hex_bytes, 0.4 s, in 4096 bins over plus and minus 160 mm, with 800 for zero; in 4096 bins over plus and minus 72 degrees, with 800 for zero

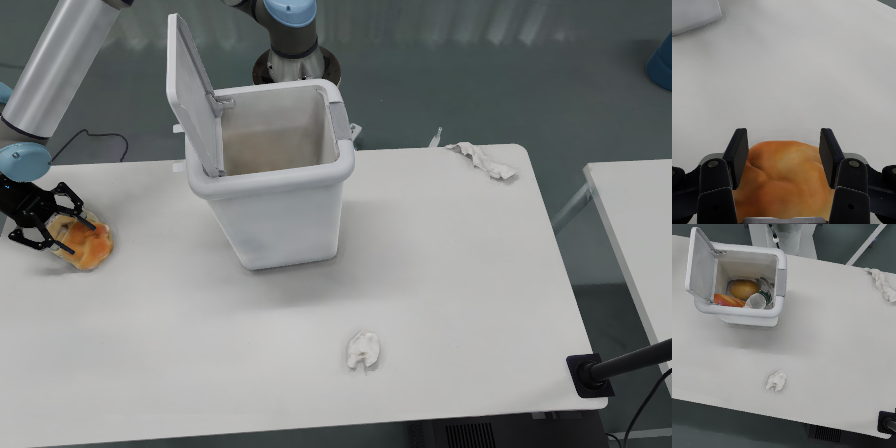R -504 797 390, 76 51 -40, -47 1 -88, 55. Camera 864, 1 88 47, 100 -1 0

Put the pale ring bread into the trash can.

6238CE54A7C76658335CC
